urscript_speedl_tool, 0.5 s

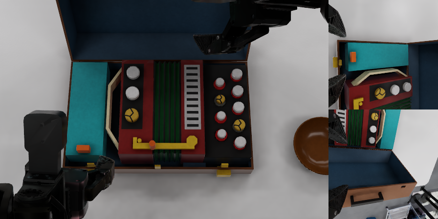R 37 605 387, -52 78 35, 0 -41 91, 75. L -151 784 214, 3 82 57, 100 -1 -4, 70. Camera 861, -1 93 36, 100 1 0

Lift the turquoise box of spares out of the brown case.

speedl(in_tool([-0.035, -0.141, -0.020, 0.17, 0.04, 0.11]), a=5) # right
rq_move(50) # right
speedl(in_tool([0.002, 0.003, 0.032, 0.04, 0.01, -0.04]), a=5) # left
rq_move(64) # left
